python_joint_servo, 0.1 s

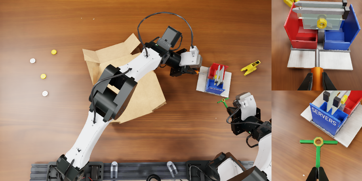R joints -49 63 27 -39 -43 -66, 208 -312 79, 63 30 -71, 39 -92 -4, 4. L joints -37 145 112 -24 51 49, 376 -201 49, -20 -83 -52, -97 23 1, 13. Camera 29 37 896, 30 -1 -95, -1 -100 0
right.servo_j([-0.856, 1.091, 0.466, -0.674, -0.742, -1.143])
right.gripper.move(0.004)
left.servo_j([-0.642, 2.530, 1.954, -0.416, 0.890, 0.863])
left.gripper.move(0.013)

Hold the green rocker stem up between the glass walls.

right.servo_j([-0.914, 1.011, 0.524, -0.817, -0.754, -0.893])
right.gripper.move(0.000)
left.servo_j([-0.647, 2.517, 1.946, -0.411, 0.901, 0.871])
left.gripper.move(0.000)
